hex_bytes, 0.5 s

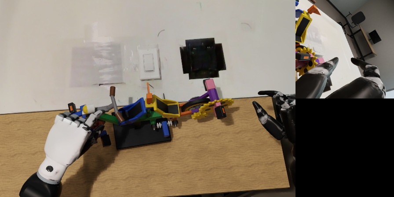R 252 792 301, -76 15 64, 28 -80 53, 21, tips 15 89 169, 14 128 188, 6 91 124, -8 97 116, -31 110 118. L -106 808 252, 61 43 67, 15 -89 44, 39, tips -12 92 164, -12 152 170, -3 110 116, 11 112 111, 35 114 109. Camera 1118, 0 94 35, 100 0 0

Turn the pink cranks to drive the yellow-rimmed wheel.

800800800800800800C18800800800800800800800800800800800800800800800A277935F571370C594838800800800800800800800800800800800800800800800
